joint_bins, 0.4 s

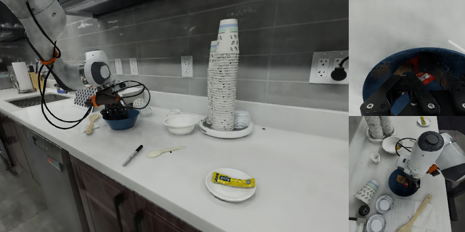R joints -2 28 17 -114 -25 148 4, 626 155 18, 16 -3 -99, -49 87 -11, 38. Camera 136 -576 337, 74 59 -32, 61 -79 -5

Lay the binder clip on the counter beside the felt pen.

128 128 128 128 128 128 128 108
